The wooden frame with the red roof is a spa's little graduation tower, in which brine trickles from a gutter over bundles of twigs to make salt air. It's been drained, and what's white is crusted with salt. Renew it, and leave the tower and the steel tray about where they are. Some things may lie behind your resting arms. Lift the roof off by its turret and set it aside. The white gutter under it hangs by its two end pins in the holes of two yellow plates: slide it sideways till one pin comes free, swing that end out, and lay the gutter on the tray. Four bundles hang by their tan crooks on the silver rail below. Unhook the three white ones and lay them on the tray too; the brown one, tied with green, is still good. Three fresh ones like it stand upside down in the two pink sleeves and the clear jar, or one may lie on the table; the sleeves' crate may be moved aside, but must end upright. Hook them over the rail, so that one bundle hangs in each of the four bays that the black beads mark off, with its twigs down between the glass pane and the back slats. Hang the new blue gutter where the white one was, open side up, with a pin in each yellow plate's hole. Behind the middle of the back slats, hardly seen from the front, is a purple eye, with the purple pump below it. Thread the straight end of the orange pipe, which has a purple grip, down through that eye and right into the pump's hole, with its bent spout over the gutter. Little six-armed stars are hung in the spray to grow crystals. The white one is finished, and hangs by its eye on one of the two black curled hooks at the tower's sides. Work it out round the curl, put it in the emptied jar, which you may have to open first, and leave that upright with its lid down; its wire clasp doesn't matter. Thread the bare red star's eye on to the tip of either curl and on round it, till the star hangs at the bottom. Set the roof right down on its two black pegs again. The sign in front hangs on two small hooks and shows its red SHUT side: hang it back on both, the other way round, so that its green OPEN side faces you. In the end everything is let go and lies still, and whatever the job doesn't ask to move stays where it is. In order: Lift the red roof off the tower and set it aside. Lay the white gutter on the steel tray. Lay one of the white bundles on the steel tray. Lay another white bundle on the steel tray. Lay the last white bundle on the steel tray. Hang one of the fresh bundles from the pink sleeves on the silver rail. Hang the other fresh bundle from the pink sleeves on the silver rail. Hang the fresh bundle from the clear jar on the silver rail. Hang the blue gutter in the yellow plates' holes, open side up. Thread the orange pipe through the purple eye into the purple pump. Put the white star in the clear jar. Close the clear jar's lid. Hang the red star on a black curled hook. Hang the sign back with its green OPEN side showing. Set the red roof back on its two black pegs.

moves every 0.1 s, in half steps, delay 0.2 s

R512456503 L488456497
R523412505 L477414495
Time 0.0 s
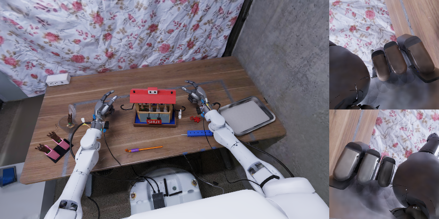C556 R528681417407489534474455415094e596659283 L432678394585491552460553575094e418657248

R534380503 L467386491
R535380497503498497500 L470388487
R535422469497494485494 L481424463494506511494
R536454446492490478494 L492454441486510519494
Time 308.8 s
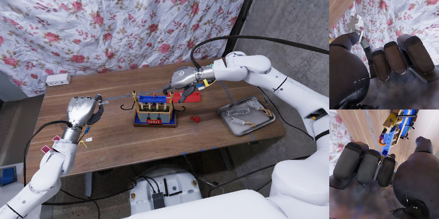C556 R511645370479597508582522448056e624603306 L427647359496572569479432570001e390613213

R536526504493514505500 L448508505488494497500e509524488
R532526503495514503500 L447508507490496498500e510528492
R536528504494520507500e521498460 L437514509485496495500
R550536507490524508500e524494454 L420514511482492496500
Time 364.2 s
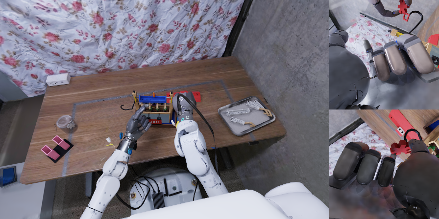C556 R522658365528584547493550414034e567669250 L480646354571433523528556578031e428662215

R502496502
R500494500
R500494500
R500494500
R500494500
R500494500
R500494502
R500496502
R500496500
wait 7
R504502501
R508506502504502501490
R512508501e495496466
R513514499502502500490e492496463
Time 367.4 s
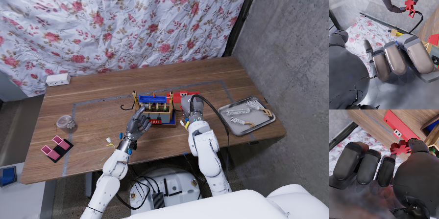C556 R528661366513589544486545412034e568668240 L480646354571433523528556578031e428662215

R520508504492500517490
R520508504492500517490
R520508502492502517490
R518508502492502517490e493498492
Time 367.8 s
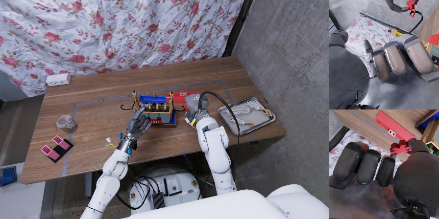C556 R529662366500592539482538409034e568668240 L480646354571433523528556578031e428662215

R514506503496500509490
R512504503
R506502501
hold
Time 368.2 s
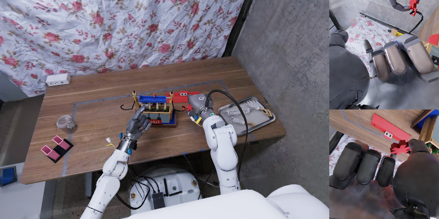C556 R531663366493593536480534408034e568668240 L480646354571433523528556578031e428662215

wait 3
R502504500498500508490
R504506501496498518490
R512510503494498519490
R518512504494500517490
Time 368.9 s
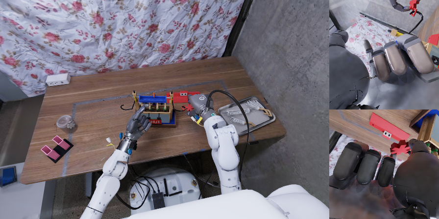C556 R530663366486593535479531407034e568668239 L480646354571433523528556578031e428662215

R516512503494500517490
R514516503492500519490
R515516505494500519490
R515514505494498519490
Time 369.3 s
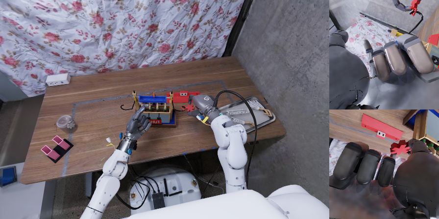C556 R531665366472591530477524406034e569668238 L480646354571433523528556578031e428662215

R516516503492498517490
R515518505494500517490
R511516504494500519490
R510518502494498519490
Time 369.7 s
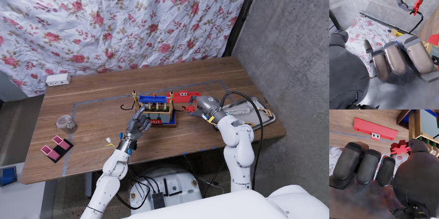C556 R533666367458587526477518404034e570668238 L480646354571433523528556578031e428662215

R509518504494498519490
R509520504494500517490
R509520504494500519490
R505518503494498519490e513500497
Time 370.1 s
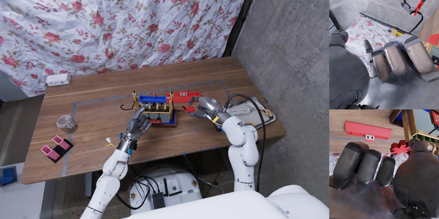C556 R533669367445581522477511403034e571668238 L480646354571433523528556578031e428662215

R509520504494500519490e515500497
R508520502494500519490
R506522501494498519490
R506520501496498520490
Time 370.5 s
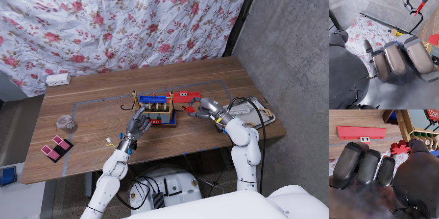C556 R533670367433572519477504403034e572668238 L480646354571433523528556578031e428662215

R505520503494500519490
R503518503494500519490
R499516504496498520490
R499516504496498520490
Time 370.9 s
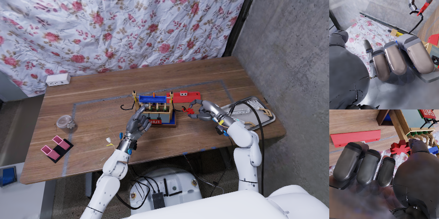C556 R533673367423562515479498402034e572668237 L480646354571433523528556578031e428662215

R499516504494500519490
R497514503493500521490e508500502
R495512503495500522490e512500503
R496518501494498519490
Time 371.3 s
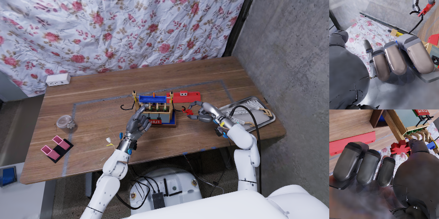C556 R532675367414549513480492402034e572668238 L480646354571433523528556578031e428662215

R494520499494498519490
R496518501494498519490
R495514503495498522490
R495514503495500522490
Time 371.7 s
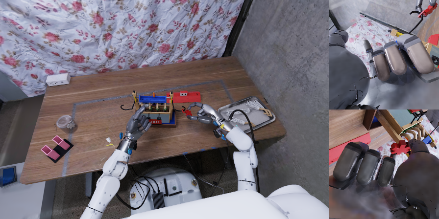C556 R531677367408537510483486402034e572668239 L480646354571433523528556578031e428662215

R493514503494500519490
R491512502494498519490e505502507
R489508502493498521490e507502508
R488512499492498519490
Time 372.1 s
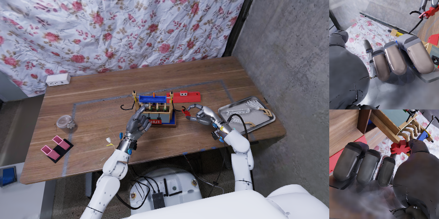C556 R531679367403523509486480403034e571668240 L480646354571433523528556578031e428662215

R486512499494498519490
R486510499493498521490
R485510501493498521490
R485510501493498521490
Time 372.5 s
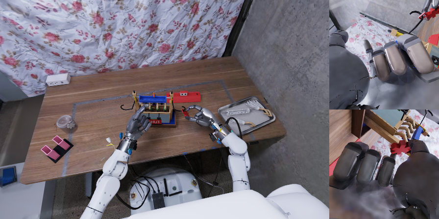C556 R529681367401509508490474404034e571669242 L480646354571433523528556578031e428662215

R485508501493496521490e503502513
R486510499493496521490e506502511
R484510499490496516490
R484506499486496515490
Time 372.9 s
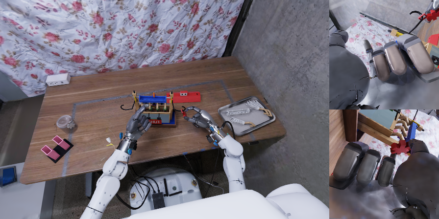C556 R527681367400494506496469405034e570669243 L480646354571433523528556578031e428662215

R484500497486494515490
R486500497486494515490
R488502497487494512490
R490504498490496508490e512500501
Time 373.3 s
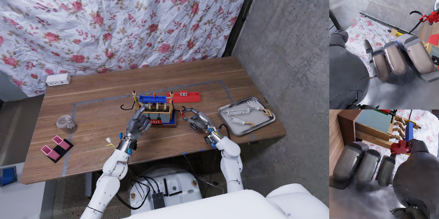C556 R526683367401484505502460408034e570669244 L480646354571433523528556578031e428662215

R492502498495498505490e512500501
R493506496
R495504497
R498504498
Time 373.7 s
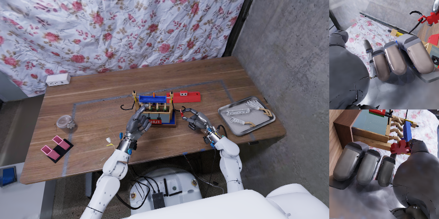C556 R525682366402480504505457410034e570669244 L480646354571433523528556578031e428662215

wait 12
R498500500500498500514
R498500500500498500506
hold
hold
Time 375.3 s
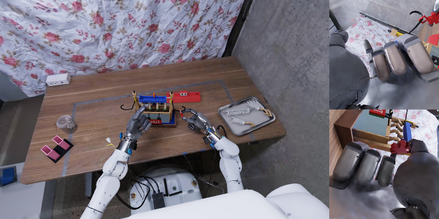C556 R524683366402479503506456410037e571669244 L480646354571433523528556578031e428662215

R502496502
hold
R502498502502502500519
R502498502502502500519
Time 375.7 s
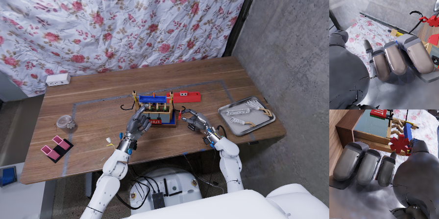C556 R524683366402480503506456410037e571669244 L480646354571433523528556578031e428662215

R502496502500500500508
R502496502
R502496502
R502494502
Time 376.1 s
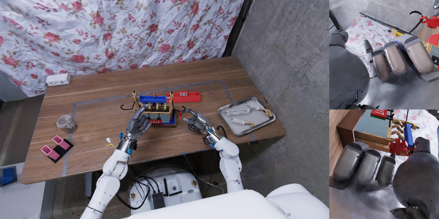C556 R524684366402479503506456411053e571669244 L480646354571433523528556578031e428662215

R524500501
R547504502
R558504488508498490505 L483502492
R555496471514494481505 L466506487500496502500
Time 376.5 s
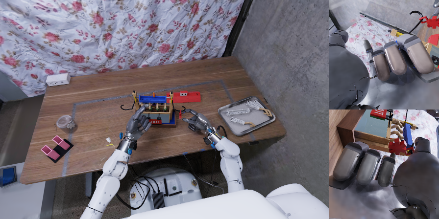C556 R528684365402479502507456411053e573669244 L480646354571433523528556578031e428661214

R540488457518492475505 L451510481499494506500
R525486452522490472500 L445510478499494506500
R512484455524486473500 L444508476499494506500
R508486463526486473500 L444508476499492506500
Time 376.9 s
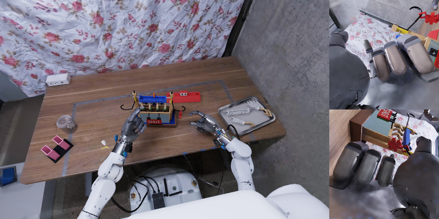C556 R535682358400495495507466406059e580668242 L472648351571435526525557578031e425659211

R505484468528488473505 L444510476499492506500
R502486470528488473505 L446510476499494504500
R498488473528488475505 L446510476499494506500
R497488477528490475500 L443510478497494505500
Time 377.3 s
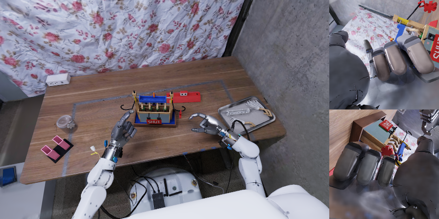C556 R535680351402516486511482402063e585667241 L461649346572437529519558579031e422655205

R494490480530490476500 L464506486
R492488482532490476500 L487502493
R488490487532490476505
R486488491531490478505
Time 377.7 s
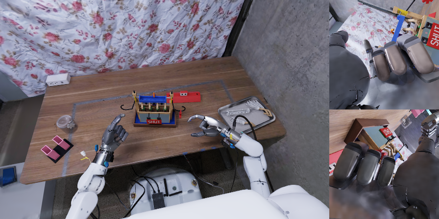C556 R533680346408537483518499402066e588666242 L454651343572439532516560578031e420652201

R484488497531492478505
R482488498533492479500
R480486500533490479500
R477488503533490479500
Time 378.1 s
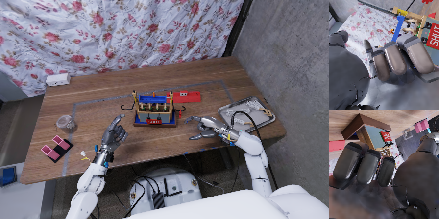C556 R530680344417555487526516405072e589666243 L454651343572439532516560578031e420652201

R474488507533490479505
R470488506533490479505
R468488507533490480505
R465488509533490480500
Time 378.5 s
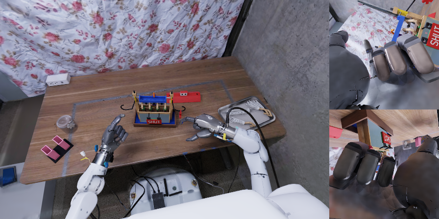C556 R525681344430571495537530412076e588667247 L454651343572439532516560578031e419652201

R465490511533490480500
R463488510533490480500
R463488512531488480505e496502520
R461488512531488480505e506500520
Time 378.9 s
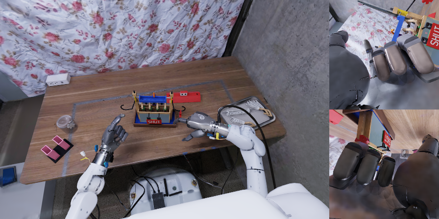C556 R519683345443582507549541423079e585668250 L454651343572439532516560578031e419652201

R463492510531488478505
R459492508531486478500
R459488512531486478500e509498524
R458486513531486480500e524496524
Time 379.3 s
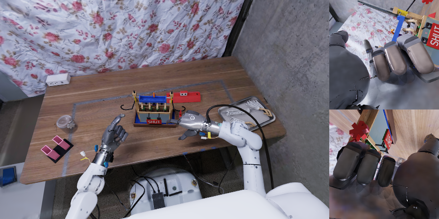C556 R513684348457588520562545436085e584668254 L454651343572439532516560578031e419652201

R461492510531484478505
R461492508529484478505
R459488508529484478500e526492532
R459488510529484478500e541486537
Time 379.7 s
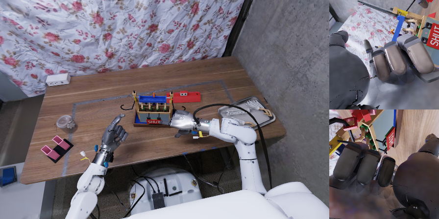C556 R506685351469589535575545452089e586668259 L454651343572439532516560578031e419652201

R462494506528482475500
R462494506527482477500
R461490508527480477500e529482553
R462490506527480477500e536476561
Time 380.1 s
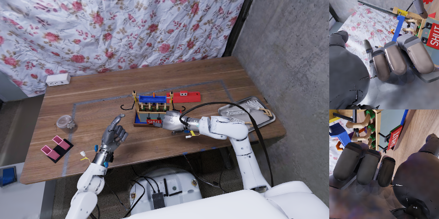C556 R500685354481585549587538468089e590665266 L454651343572439532516560578031e419652201

R467494511528480475500
R463494508526480475500
R463492512526480475500
R463492510523480478500e514470568
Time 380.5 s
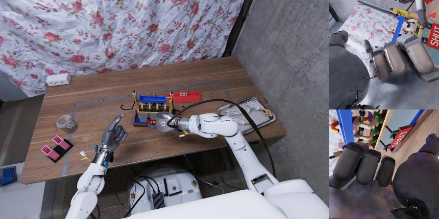C556 R495685356489578562595526485089e594662277 L454651343572439532516560578031e419652201

R474492507515486487500e523470554
R483498511512490490500
R487500512510492490500
R484498509508492491500
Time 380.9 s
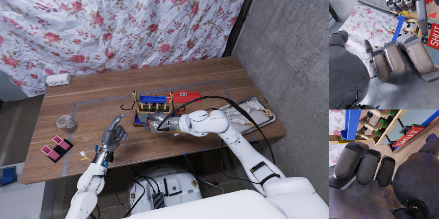C556 R490685359491570570599515497089e595658286 L454651343572439532516560578031e419652201

R486498509508494493500e505480532
R486498509508494493500e509478533
R489500512508492491500
R490500510505494495500
